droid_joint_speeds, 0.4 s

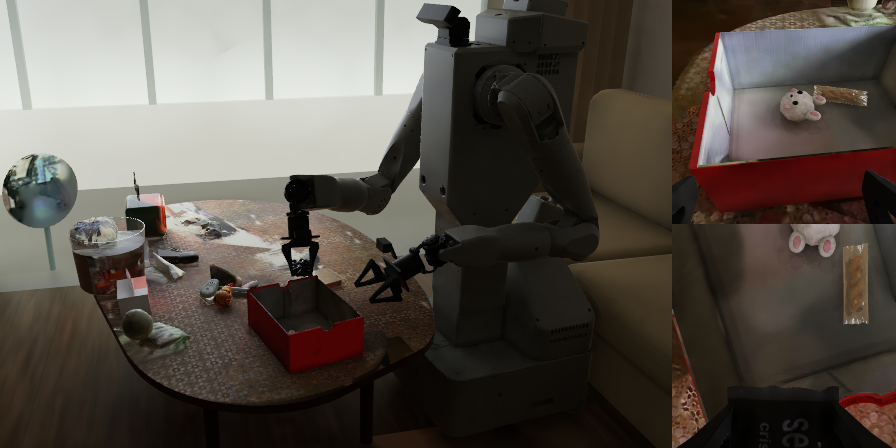R joints -26 -11 36 92 49 -50 88, 554 75 139, 6 40 -91, 99 -17 -1, 49. L joints -31 3 2 -125 4 27 0, 438 248 138, 92 2 -40, 2 -100 1, 89. Camera 1034 1712 892, -31 -89 -34, -94 33 0

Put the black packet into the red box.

[-0.14, 0.22, 0.06, -0.33, -0.01, 0.12, -0.08, 0.52, 0.00, 0.00, 0.00, 0.00, 0.00, 0.00, 0.00, 0.01]
